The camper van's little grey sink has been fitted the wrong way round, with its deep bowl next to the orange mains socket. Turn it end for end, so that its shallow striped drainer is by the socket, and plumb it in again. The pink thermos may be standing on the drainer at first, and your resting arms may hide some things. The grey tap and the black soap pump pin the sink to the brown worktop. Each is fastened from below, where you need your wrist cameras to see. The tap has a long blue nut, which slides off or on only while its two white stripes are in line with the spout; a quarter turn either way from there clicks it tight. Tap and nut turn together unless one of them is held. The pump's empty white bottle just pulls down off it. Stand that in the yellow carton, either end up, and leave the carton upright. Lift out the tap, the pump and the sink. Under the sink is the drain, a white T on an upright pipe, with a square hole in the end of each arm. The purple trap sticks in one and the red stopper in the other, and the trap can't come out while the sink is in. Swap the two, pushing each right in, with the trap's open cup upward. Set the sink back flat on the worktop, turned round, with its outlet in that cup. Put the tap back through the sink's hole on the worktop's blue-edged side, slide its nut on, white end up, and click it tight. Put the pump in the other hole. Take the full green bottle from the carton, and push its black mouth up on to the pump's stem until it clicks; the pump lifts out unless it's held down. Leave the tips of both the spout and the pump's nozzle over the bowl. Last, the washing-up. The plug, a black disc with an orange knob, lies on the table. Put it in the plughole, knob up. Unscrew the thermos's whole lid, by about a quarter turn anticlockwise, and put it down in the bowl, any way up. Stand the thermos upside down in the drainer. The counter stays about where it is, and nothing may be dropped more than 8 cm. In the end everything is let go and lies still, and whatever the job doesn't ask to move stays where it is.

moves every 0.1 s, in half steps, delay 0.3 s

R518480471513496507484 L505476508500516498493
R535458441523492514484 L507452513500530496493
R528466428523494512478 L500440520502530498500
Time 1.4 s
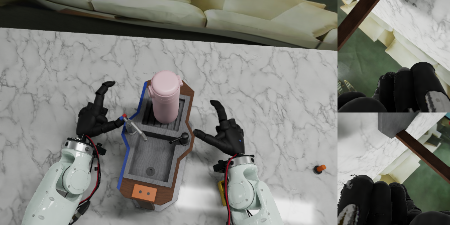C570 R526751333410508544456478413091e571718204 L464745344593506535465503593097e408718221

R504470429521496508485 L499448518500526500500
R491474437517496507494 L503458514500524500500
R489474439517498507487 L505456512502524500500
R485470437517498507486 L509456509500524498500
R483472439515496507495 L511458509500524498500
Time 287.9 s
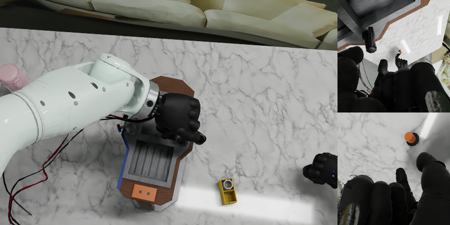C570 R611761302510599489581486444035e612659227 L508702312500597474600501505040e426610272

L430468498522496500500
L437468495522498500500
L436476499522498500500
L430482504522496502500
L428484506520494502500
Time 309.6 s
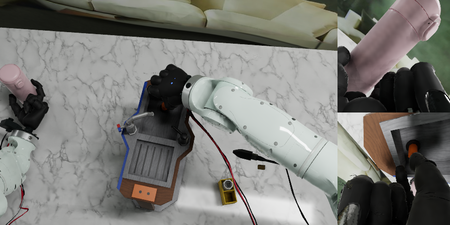C570 R493711340467591476547494412027e582649266 L385753365436501577577501564059e397686266

R455466512507518487512 L563476485
R453464512507520487512 L563474483
R452468506505518488506 L563478483
R452468504507518487512 L563476483500500496490
R452468504507520485512 L565476481
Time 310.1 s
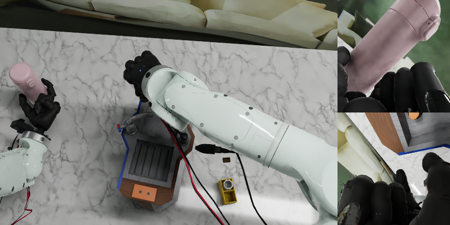C570 R481703344475596486528494404048e567642273 L399745361435500576576501565059e393674269

R454472502507518485506 L565476483
R452476502507520485513 L567476483
R452482500505522486512 L571474482
R450484498505518486506 L569476484498502496490
R452498504507518483512 L569476484
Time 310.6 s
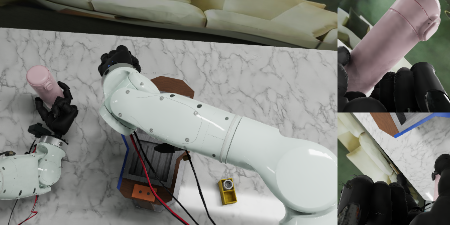C570 R470696345485599494510496401066e547637275 L413740356435501576576500565059e393669271

R450508508507520483512 L571474482
R452514506505518484507 L571478482
R474508506503510492500 L569478482
R492502503 L569476482
R504498506 L567476483
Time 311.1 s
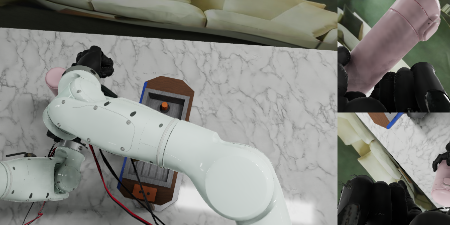C570 R457697345498600499494499400082e526636273 L429734351435503576576500565059e396666273

R504498504 L545486490
R502500502 L535490491
L531488491500502498490
L537488491
L530490494
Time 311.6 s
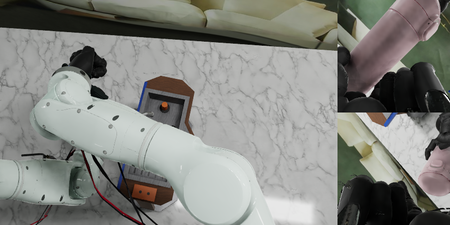C570 R456697345499600500493500400083e520637272 L441730348435503576576500565059e399665276

Re502514504 L526492494e500508498
Re502514504 L520492496e496510496
R500504496 L516496495
L516498495
L518496495
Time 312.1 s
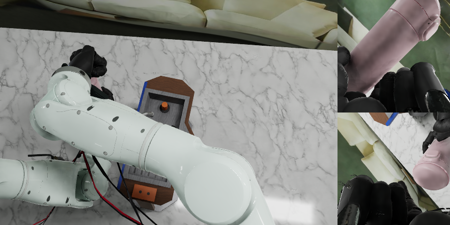C570 R456697345500600501493501400083e520638272 L447728346436503577577499564059e401665276

L518496495
L516496497
L516498497
L516498497
L516498497
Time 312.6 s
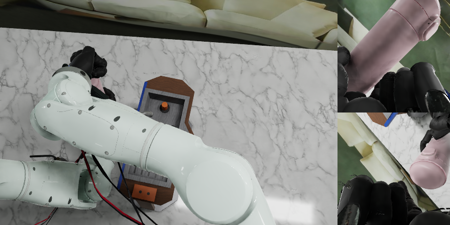C570 R457697345499600500493500400083e520639272 L448727346435503576576500565059e400666276

L516498499
L516498499
L516498499
L516498497
R492516505 L508498499
R487528507 L502498502
R484534505498500500500 L496498502
R488526505 L494500502
R494522502
R496520500
R498518500 Le491508493
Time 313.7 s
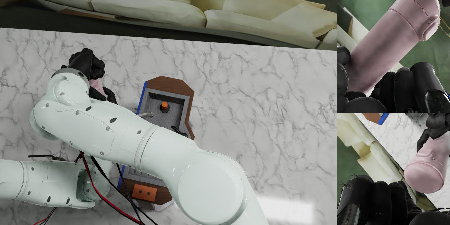C570 R454702346499600499493499400083e517642272 L447727346436503576576499564059e400666276

R498516500 Le489508493
R500516502
R500516500e502520502
R500510500e502518504
R498508496498502504460
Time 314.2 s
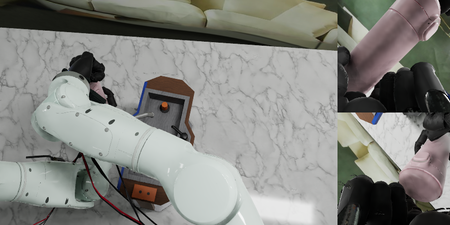C570 R454706346499600499493499400083e516645272 L447727346436504577577499564059e399667275

R498506496498502502460
R500506496498500500460 L500496500
R502506496498500498460 L500496500
R502506496498500500460 L500496500
R502506496498500500460 L500496502
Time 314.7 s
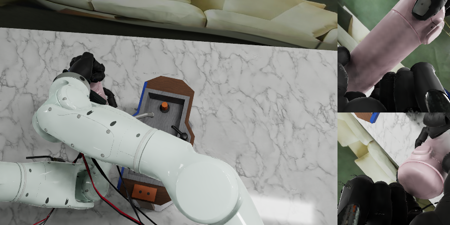C570 R453707347498600501492501400059e517647272 L447728346436504577577499564059e398667275

R502506496 L498496502
R502506496 L498496502
R502506496 L500496502
R502506496 L500496502
R502506496 L500496502
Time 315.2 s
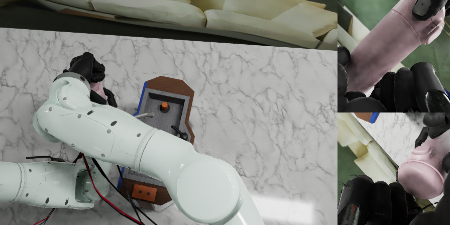C570 R453707347498600501493501400059e519647273 L447728346436504577577499564059e398666275

R502506496 L500496502
R502506496 L500496502
R502506496 L500496502
R500506500498486498490 L500496502500508500490
R498504502498472498490 L500496502500516500490
R498504502500464498490 L498496500500520500490
R498504500500464498490 L498498500498520500490
R500504500500464498490 L498500498498522502490
R500504502500464498490 L498500498498522502490
R498504502500464498490 L498500498498520502490
R498502502502464498490 L496500500500520502490
